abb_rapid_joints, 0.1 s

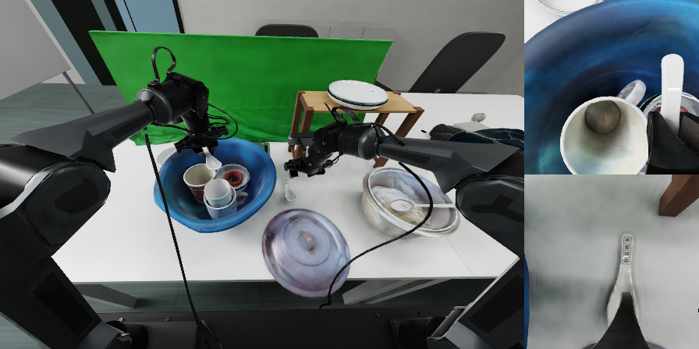R joints 28 111 -82 -6 45 22, 411 -100 101, 36 11 -93, 16 -99 -5, 57. L joints -18 109 -98 11 67 -50, 435 200 169, 31 8 -95, 49 -86 9, 17. Camera 6 43 527, 68 -3 -73, -1 -100 3
T_ROB_R: MoveAbsJ [27.6,111.0,-82.4,-5.7,44.5,21.7], vmax, fine, tool0;
T_ROB_R: g_MoveTo 57.4;
T_ROB_L: MoveAbsJ [-18.2,109.4,-98.4,10.9,67.3,-50.3], vmax, fine, tool0;
T_ROB_L: g_MoveTo 17.0;

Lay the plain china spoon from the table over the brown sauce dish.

T_ROB_R: MoveAbsJ [27.4,115.2,-83.3,-8.2,42.7,26.0], vmax, fine, tool0;
T_ROB_R: g_MoveTo 57.7;
T_ROB_L: MoveAbsJ [-24.1,113.1,-102.7,16.4,66.8,-59.4], vmax, fine, tool0;
T_ROB_L: g_MoveTo 0.0;
